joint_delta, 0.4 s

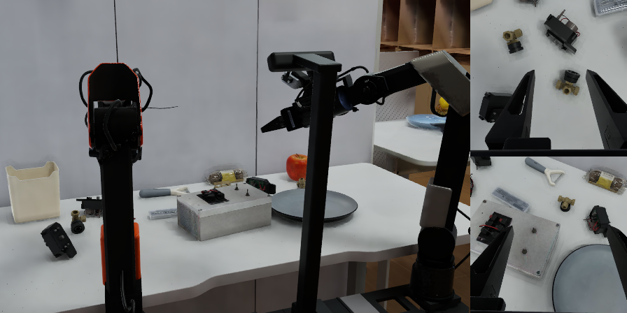R joints 45 84 -63 5 -15 6, 301 -95 237, 80 43 -42, 48 -88 2, 85. L joints -11 81 -67 34 3 7, 307 279 176, 64 -9 -76, -25 -96 -10, 47. Camera -902 494 528, 89 -36 -26, -38 -93 0

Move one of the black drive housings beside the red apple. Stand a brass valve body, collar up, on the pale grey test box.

R431617357633550445457 L488617394620499533501
